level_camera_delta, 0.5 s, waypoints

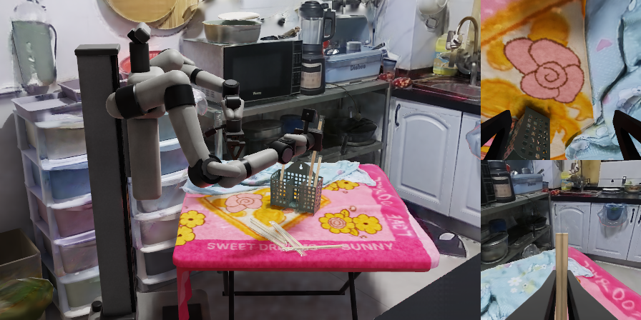R 271 570 1839, 51 -1 86, 86 2 -51, 9. L -26 682 1942, -1 100 1, -16 -1 99, 89. Camera 871, 0 34 94, 100 0 0

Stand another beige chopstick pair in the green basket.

R499501519506496495491 L500500500500500500499
